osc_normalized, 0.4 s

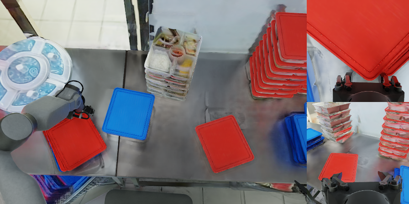R 300 -560 299, 71 41 -57, 50 -86 0, 89. L 586 332 12, 15 -3 -99, 21 98 0, 59. Camera 117 -35 1261, 41 3 -91, 7 -100 0

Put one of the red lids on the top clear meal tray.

[0.000, 0.000, 0.000, 0.000, 0.000, 0.000, -1.00, -0.124, -0.086, -0.001, 0.031, 0.128, -0.089, -0.31]
